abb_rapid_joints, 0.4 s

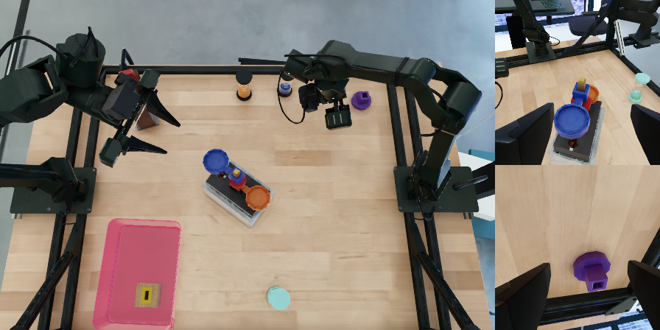R joints -35 109 79 -69 23 -40, 237 -252 83, 23 -36 -91, 97 11 20, 54. L joints 29 61 65 -38 44 25, 28 145 323, -33 -85 -41, -93 37 0, 55. Camera -226 -8 932, 31 0 -95, 0 -100 -1
T_ROB_R: MoveAbsJ [-34.5,108.6,79.0,-69.3,22.7,-39.9], vmax, fine, tool0;
T_ROB_R: g_MoveTo 54.1;
T_ROB_L: MoveAbsJ [29.4,61.1,65.3,-37.9,44.5,25.0], vmax, fine, tool0;
T_ROB_L: g_MoveTo 54.8;

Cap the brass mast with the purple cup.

T_ROB_R: MoveAbsJ [-46.5,114.2,80.7,-72.5,23.8,-54.4], vmax, fine, tool0;
T_ROB_R: g_MoveTo 55.0;
T_ROB_L: g_MoveTo 55.4;
